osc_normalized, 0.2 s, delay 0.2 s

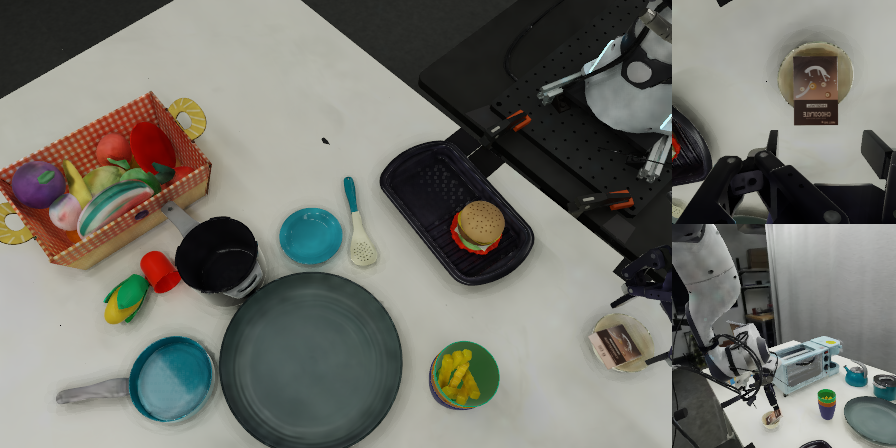R 364 237 114, 19 -9 -98, 37 93 -1, 72. Camera 764 124 756, -30 -34 -89, -76 65 1

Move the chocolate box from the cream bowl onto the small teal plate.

[0.013, -0.003, -0.065, 0.006, 0.003, 0.000, -0.65]
